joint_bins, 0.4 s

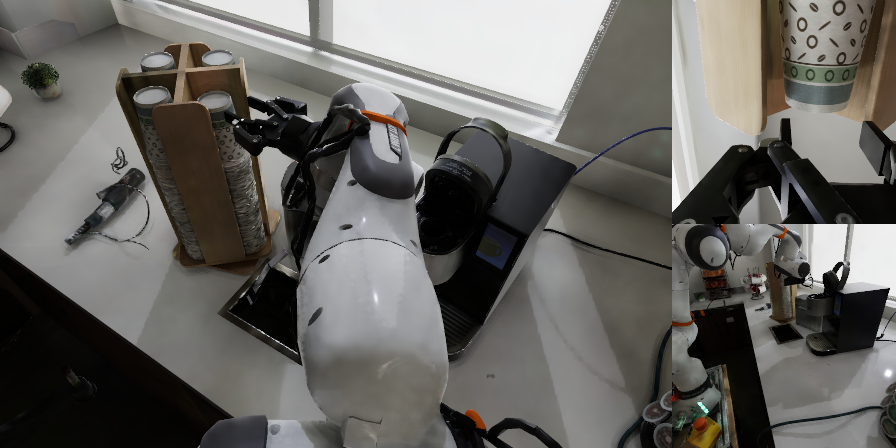R joints -17 20 40 -95 94 123 -117, 661 411 438, 18 98 4, -98 18 1, 55. Camera 139 -6 866, 61 27 -75, 41 -91 0

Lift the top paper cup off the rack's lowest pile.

131 130 128 131 127 131 128 159
